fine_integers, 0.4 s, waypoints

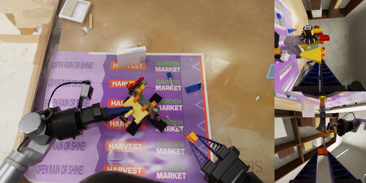R 274 -145 216, 55 83 -5, -83 55 -1, 27. L 333 58 198, 49 -87 6, -6 3 100, 5. Camera 153 -4 862, 34 7 -94, 21 -98 0
27424,-14464,21575,-8011,14714,7412,2665,33279,5838,19826,14877,3524,4395,508

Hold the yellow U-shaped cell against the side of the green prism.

27425,-14436,21578,-8012,14719,7402,0,33873,5432,19850,14782,3820,4520,0
